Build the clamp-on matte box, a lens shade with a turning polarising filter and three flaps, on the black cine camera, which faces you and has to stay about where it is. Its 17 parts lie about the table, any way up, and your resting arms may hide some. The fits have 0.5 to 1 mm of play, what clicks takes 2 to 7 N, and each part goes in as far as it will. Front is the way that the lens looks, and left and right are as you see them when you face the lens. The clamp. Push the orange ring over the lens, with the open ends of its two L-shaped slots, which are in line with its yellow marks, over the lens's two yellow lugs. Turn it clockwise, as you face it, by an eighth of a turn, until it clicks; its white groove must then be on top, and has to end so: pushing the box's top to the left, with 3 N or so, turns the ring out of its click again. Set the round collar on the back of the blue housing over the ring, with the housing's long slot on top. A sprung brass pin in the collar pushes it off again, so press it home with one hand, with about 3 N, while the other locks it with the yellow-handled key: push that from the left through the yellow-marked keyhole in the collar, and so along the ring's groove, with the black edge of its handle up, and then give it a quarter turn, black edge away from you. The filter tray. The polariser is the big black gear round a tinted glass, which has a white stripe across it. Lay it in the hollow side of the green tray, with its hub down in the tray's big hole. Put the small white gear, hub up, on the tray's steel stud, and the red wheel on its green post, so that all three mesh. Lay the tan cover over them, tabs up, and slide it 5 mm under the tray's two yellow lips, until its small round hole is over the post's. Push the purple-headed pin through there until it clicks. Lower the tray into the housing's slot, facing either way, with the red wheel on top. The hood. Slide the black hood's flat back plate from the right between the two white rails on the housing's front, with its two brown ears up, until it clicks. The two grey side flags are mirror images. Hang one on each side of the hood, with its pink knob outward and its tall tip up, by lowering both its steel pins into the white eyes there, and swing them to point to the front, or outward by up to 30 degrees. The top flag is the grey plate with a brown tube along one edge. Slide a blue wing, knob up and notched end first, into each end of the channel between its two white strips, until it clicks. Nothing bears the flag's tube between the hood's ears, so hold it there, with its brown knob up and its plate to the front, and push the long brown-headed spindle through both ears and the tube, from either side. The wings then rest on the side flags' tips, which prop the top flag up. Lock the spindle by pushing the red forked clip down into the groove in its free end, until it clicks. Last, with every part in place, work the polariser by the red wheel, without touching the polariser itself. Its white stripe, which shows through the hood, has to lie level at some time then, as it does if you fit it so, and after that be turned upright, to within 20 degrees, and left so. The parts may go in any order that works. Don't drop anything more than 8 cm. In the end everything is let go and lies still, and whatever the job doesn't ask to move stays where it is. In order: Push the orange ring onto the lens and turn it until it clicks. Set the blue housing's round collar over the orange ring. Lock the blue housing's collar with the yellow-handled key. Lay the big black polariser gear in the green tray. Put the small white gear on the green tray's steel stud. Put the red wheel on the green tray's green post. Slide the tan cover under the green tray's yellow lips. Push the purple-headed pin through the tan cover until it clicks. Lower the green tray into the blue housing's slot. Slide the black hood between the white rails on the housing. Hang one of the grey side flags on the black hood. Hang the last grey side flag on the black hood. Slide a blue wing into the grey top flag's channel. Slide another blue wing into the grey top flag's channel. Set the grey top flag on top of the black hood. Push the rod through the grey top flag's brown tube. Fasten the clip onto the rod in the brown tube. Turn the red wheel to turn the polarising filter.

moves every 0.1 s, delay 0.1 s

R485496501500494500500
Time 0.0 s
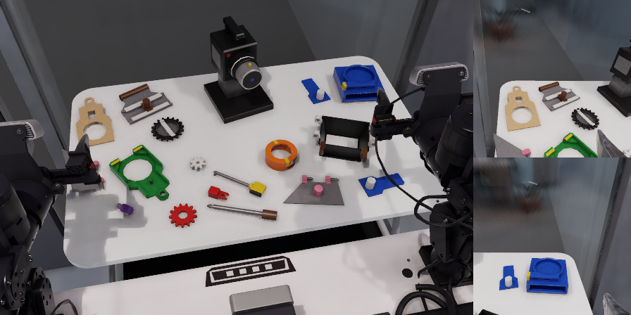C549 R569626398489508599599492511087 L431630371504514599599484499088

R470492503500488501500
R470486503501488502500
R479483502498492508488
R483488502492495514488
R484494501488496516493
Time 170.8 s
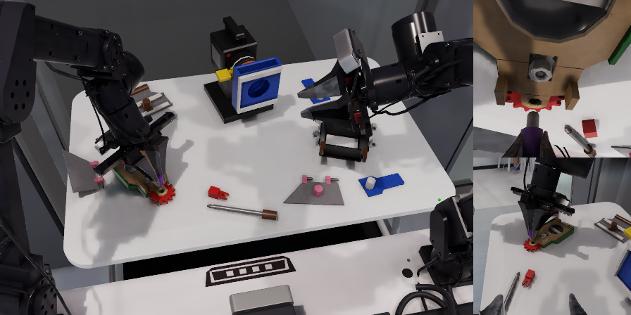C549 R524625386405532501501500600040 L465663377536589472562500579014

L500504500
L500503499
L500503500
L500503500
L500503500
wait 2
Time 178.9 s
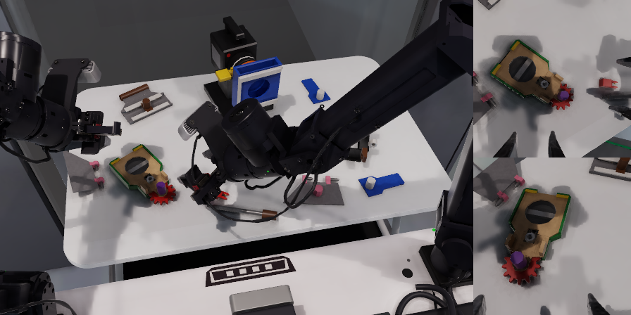C549 R478654376433562541555505583064 L446631372531581550594480474024

R475519502498516494500 L497486501513511501500
R486511503499511496500 L500490502510508501500
R490510504500510497500 L500490502509508501500
R489510506500509497500 L498489502510508501500
R488510504500509497500 L498488502510508501500
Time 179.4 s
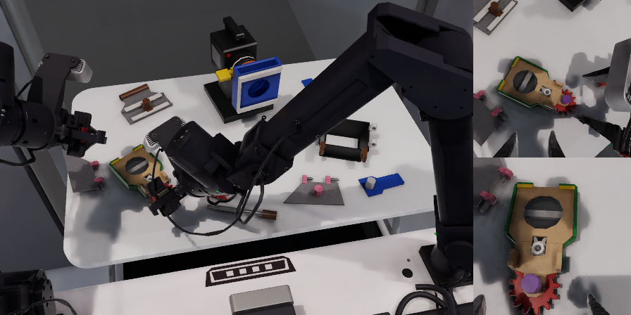C549 R468661376445568548568503573064 L444627371536574557591486461024

R491508505501508497500 L500490502509508501500
R493506505501507497500 L500492502508507501500
R497503504501505498500 L501494502506505500500
R501500504502504499500 L500492502506505501500
R502499504503503500500 L499490502508506501500
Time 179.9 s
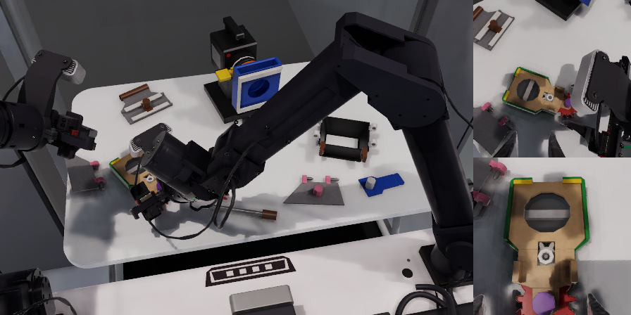C549 R464665376451571550573502568064 L443624371540570560588491453024

R501498504503502500500 L499489501509507501500
R501498503502502500500 L499489500509508501500
R501498503 L499490500509508501500
R501498503 L501492500506506500500
R500499502 L503495501504504500500
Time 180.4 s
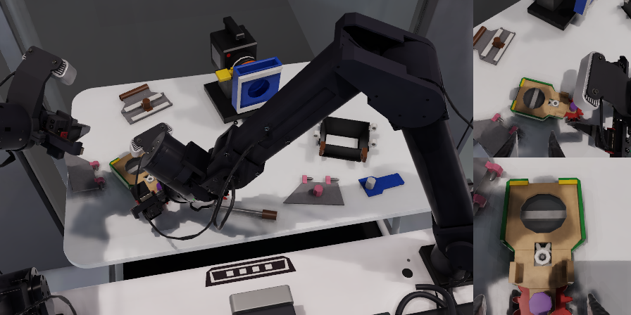C549 R464665377452571552574501567064 L441621371543564564584497446024

L502496501502502500500
L502496502
L502497502
L501496502
L501496502
L501497502
L500498502
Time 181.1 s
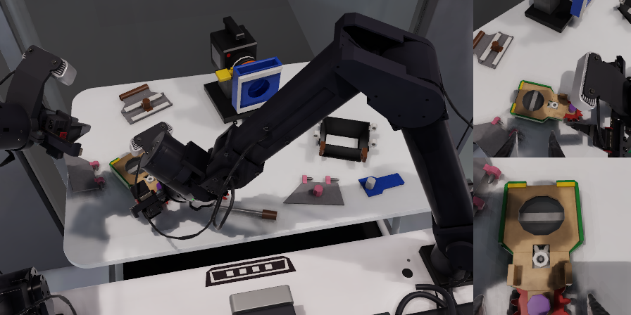C549 R464665377453570553575501566064 L442621371544563564583498444024

hold
hold
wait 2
R497507504
R495512507500499500500
R494513508
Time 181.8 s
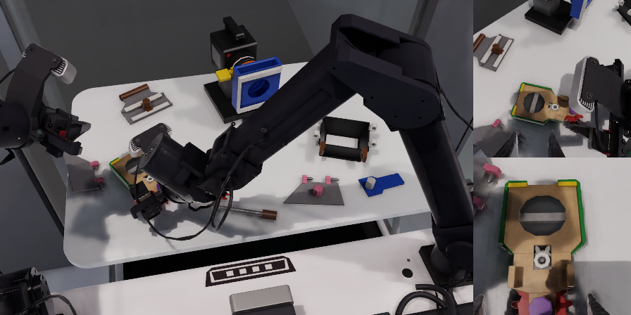C549 R463667377453570553575500566064 L442620371545563564583499444024

R494507506
R493504504
R493504503
R494505504
R495505504
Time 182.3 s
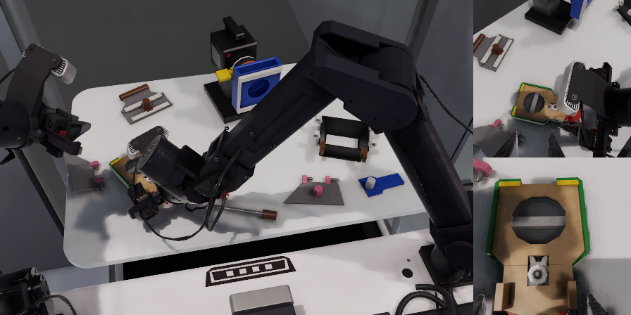C549 R461671380453570553575500566064 L442620371545563564583499444024

R496503502
R496503502
R495504503
R496503502
R498501501500498500475
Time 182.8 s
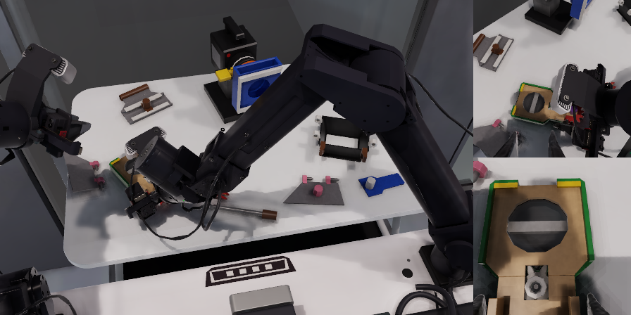C549 R460673382453570553575500566064 L442620371545563564583499444024

R498500500500498500475
R498500500500498500486
R499500499500499500489
R499500499499499501489
R499500499499499501489
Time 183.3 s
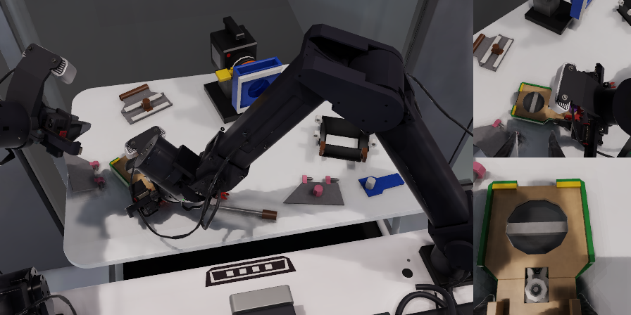C549 R460673382453570553575500567052 L442620371545563564583499444024

hold
hold
hold
hold
R500489500502497497490
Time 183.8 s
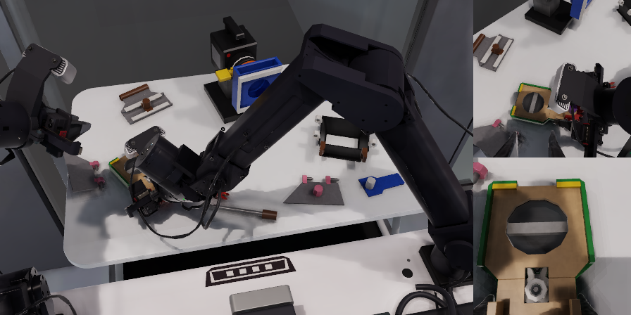C549 R460673382452570553574501567052 L442620371545563564583499444024

R501478500503494495490
R503469502506490491490
R502465505509487490490
R503467507511486488490
R505469507511485487490
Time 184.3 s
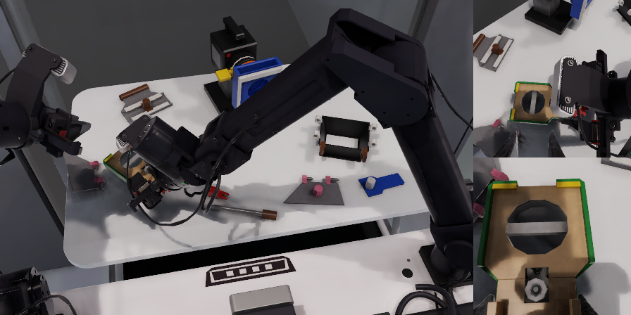C549 R460664382453573550563488577052 L442620371545563564583499444024

R506469507511485487490
R506468507511485487490
R506468507511486487490
R506468506511485487490
R506468507511485487490
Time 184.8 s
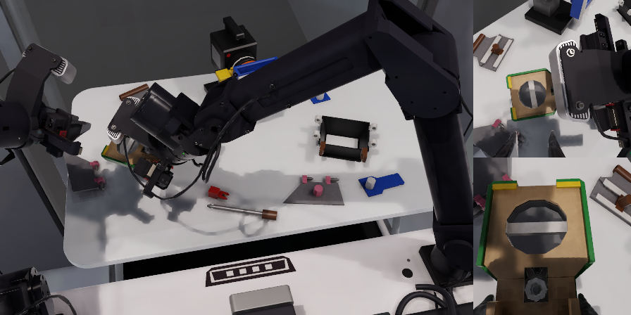C549 R463651384456575549538465586052 L442620371545563564583499444024

R506467507511485487490
R507468507510485487490
R508468508510486487490
R509469508510486487490
R510469509511485487490
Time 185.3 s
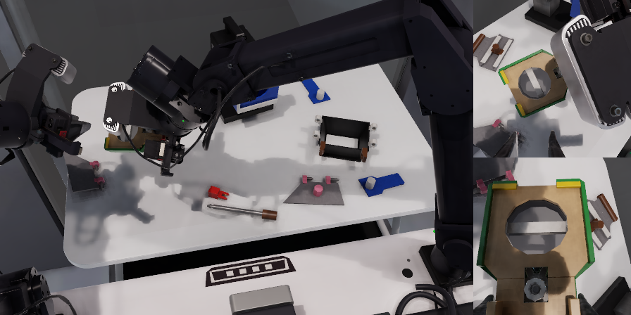C549 R466639387459577549507449586052 L442620371545563564583499444024

R512470510511485487490
R512470511511485487490
R513471511511485487490 L505499506506500495500
R514471512511485487490 L509499512512500490500
R515472513510485487490 L511498515515501487500
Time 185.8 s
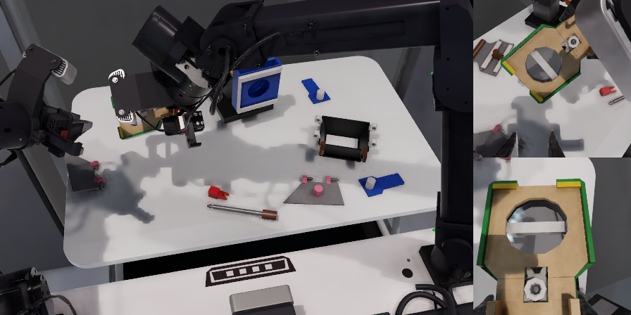C549 R471627391462577551475439575052 L443620372547558567582499443024

R515473513510485487490 L511495517515503486500
R517475514510485487490 L511494518515505486500
R517477514511485487490 L511494518515506487500
R518478514511485487490 L512493517514507488500
R518478516510485487490 L512493517514509488500
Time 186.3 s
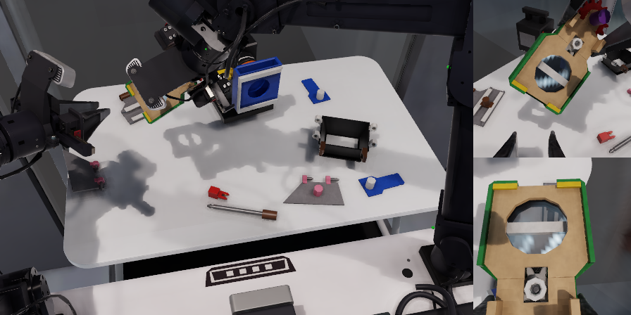C549 R478618397465577553446437556052 L448620380561531573577496437024

R519479517510485487490 L512493517513511489500
R520480516510484487490 L512493516513512490500
R520482516511484487490 L513493516513514491500
R520482516511484487490 L513494515512515492500
R520483517511484487490 L508492509508509496500
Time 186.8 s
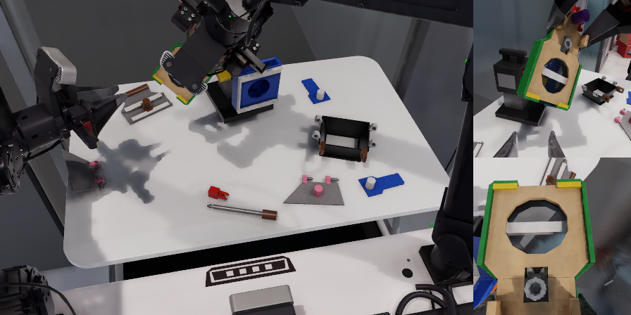C549 R486611405467576555423444531052 L454620389578506562562496422024

R520485516510484487490 L503492502505503499500
R521486516510485486490 L500497500
R521486516510485486490
R521487516510484486490
R521487517510484487490
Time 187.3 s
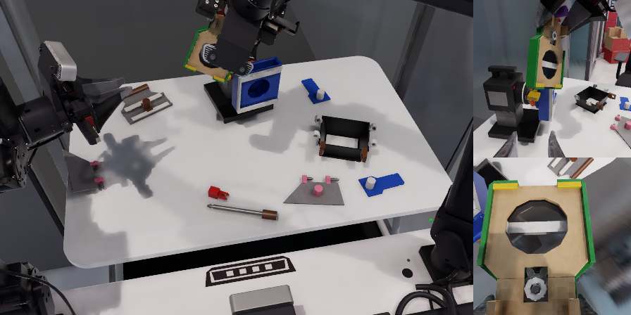C549 R496605413468575558409459503052 L455618390582501557557500418024

R521489517510484487490
R521492518510484487490
R512493511508490491490
R510497509507491492490
R510500510507490493490
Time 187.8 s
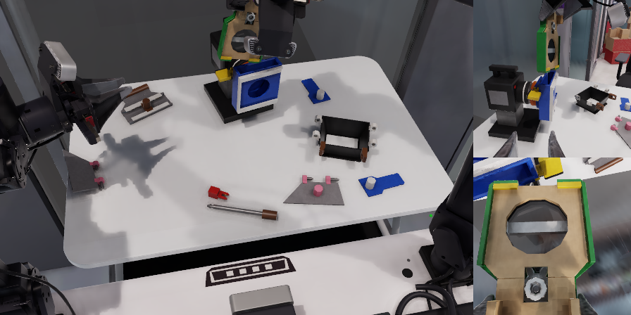C549 R504603421469574560405477479052 L455618390582501557557499418024

R512501512507491493490
R507497508506494495490
R502499504505495496490
R501501503505495497490
R502502503505496497490
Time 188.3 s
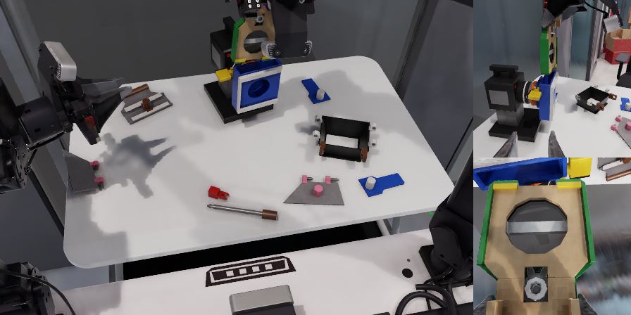C549 R508606424468573561407487467052 L455618390582501557557499418024

R502501504505496497490
R503500504505496497490
R503501504505496497490
R502499503504497498490
R501496503503499499490
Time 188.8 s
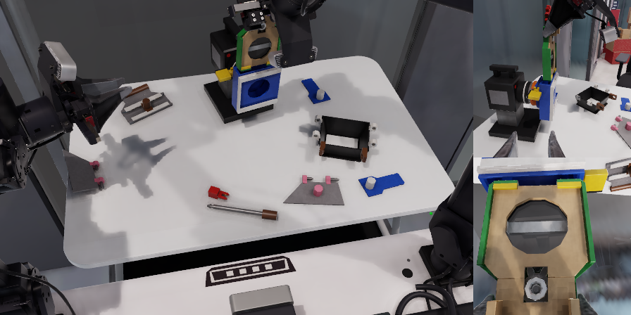C549 R508610424468572561409494460052 L455618390582501557557499418024

R500494502
R500494502
R501494502
R501494502
R501494502
R501496502
R500497501
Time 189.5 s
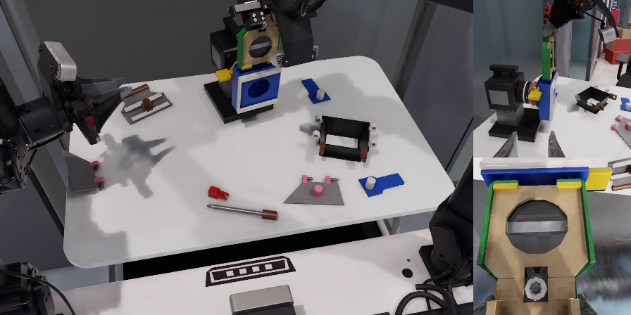C549 R509609425468571562409495459052 L455618390582501557557499418024

hold
hold
hold
hold
R501504500
R501507499501500500490
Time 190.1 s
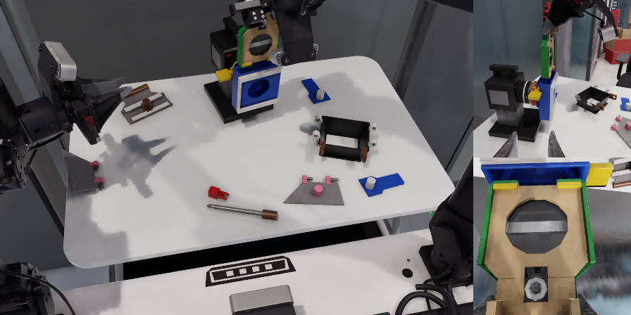C549 R509608425468571563409495459052 L455618390582501557557499418024

R500506499
R500504500
R499503500
R500504499
R500504499
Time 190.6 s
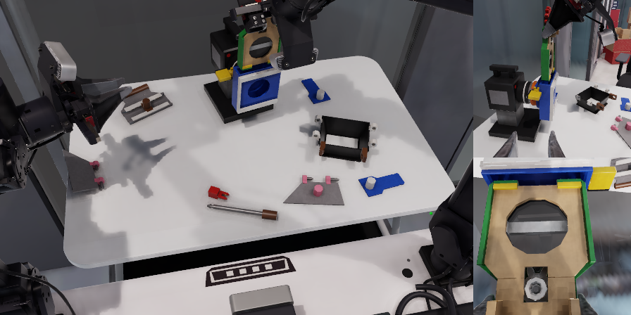C549 R509610425468570564409496459052 L455618390582501557557499418024

R499504499
R498504499
R499504499
R499505500
R500505501
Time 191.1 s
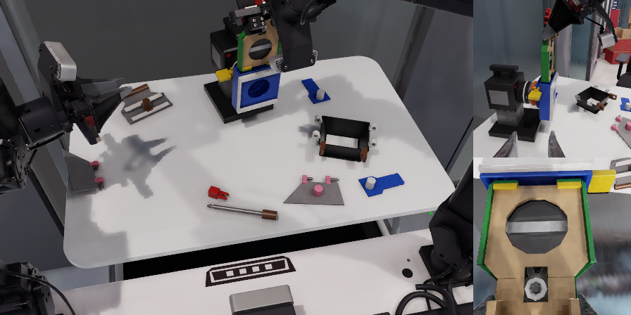C549 R509611425468570564409496459052 L455618390582501557557499418024

R501505501
R500506500
R500507499
R500509498
R500512498
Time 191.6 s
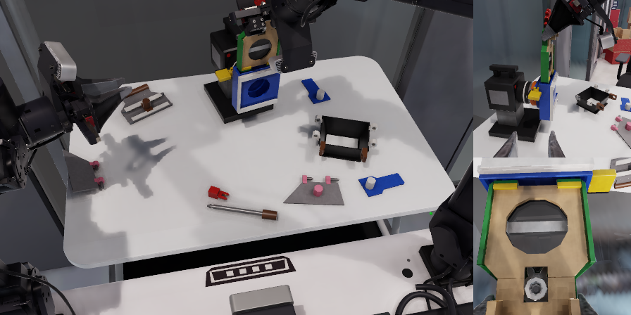C549 R509611425468569565409495459052 L455618390582501557557499418024

R500515499
R500517499
R500500500500500500490
R500500500
hold
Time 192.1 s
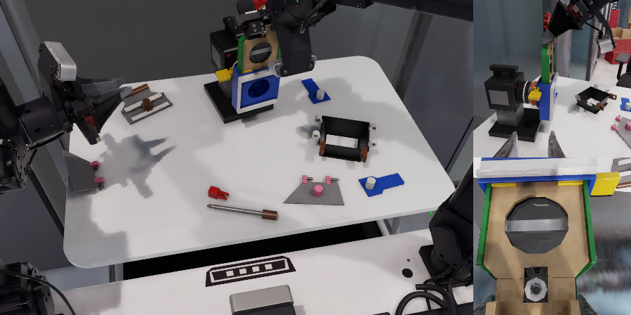C549 R509612425467568566409495460052 L455618390582501557557499418024

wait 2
R500498499
R500495498499499499490
R500492498498499499490
R500491497497499499490
R499497497497499498490
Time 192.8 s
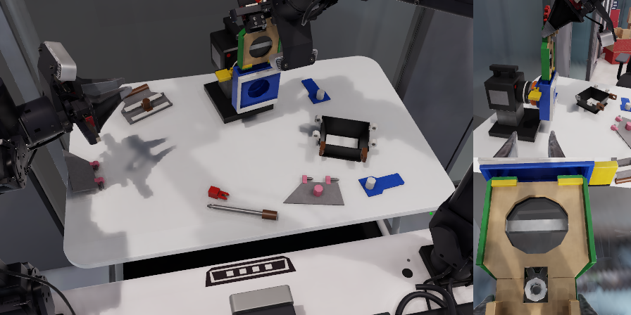C549 R509609425467568566409495459052 L455618390582501557557499418024

R499503498498499498490
R500505499
R500504499
R500504499
R500504499
R500504499
R500503499
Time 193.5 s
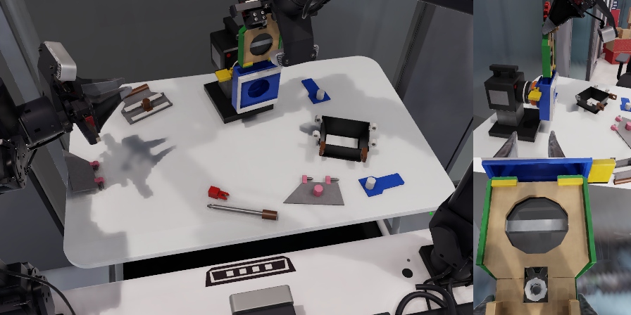C549 R509608425468569565409496459052 L455618390582501557557499418024

R500502499
hold
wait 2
R499500500502500501490
R498501500504500502490
R498500501504500502490
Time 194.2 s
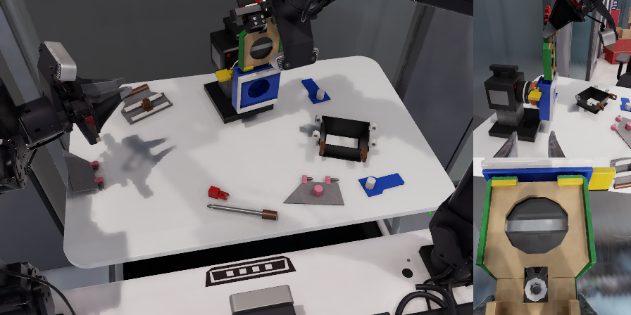C549 R509610424468570564409496458052 L455618390582501557557499418024

R499498502504501502490
R500498502
R501497501
R501497501
R501497501
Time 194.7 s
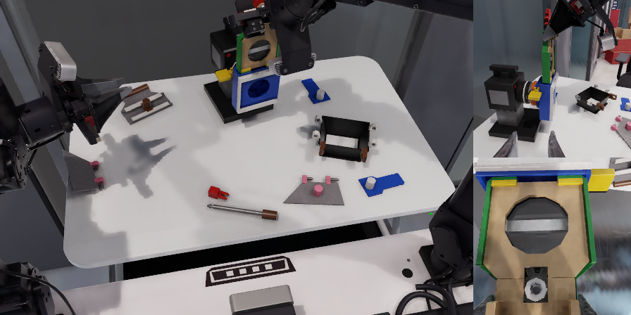C549 R508611425467568566409496458052 L455618390582501557557499418024

R501497501
R501497501
R501497501
R500497501
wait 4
R500499501
R500500501
R500501501
R500502500
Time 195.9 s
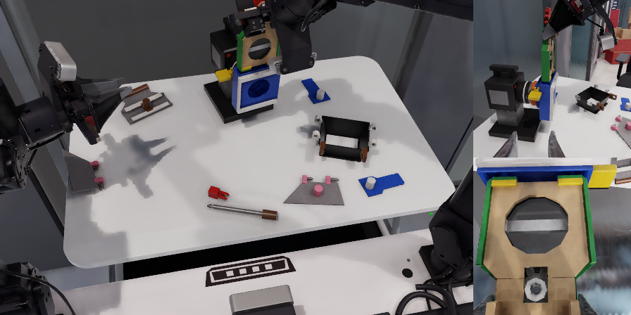C549 R508610425467567567409497459052 L455618390582501557557499418024

R500503499
R500505499
R499504500
R499504501
R500505502
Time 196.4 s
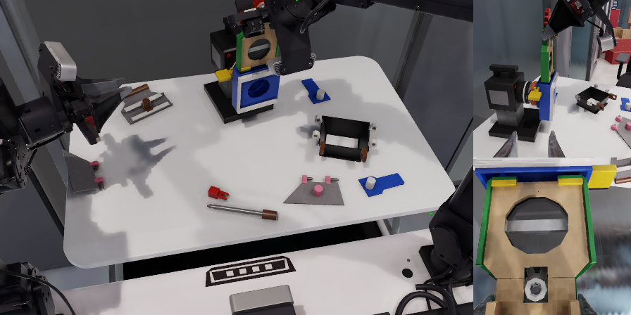C549 R508611425467566567409496459052 L455618390582501557557499418024

R501506502
R503507501
R502507499
R501508497
R501511497
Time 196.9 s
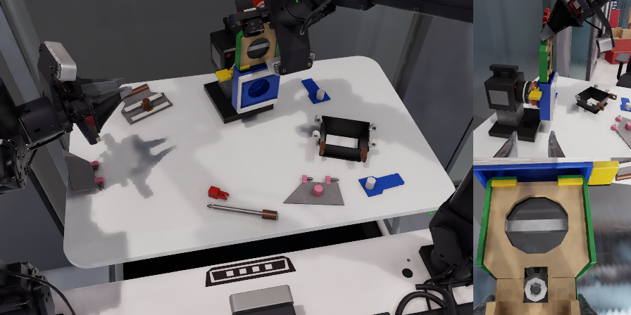C549 R508611425466565568409496459052 L455618390582501557557499418024

R501513498497500498490
R501516498497500498490
R501518497497500497490
R501520497497499497490
R500500500500500500490
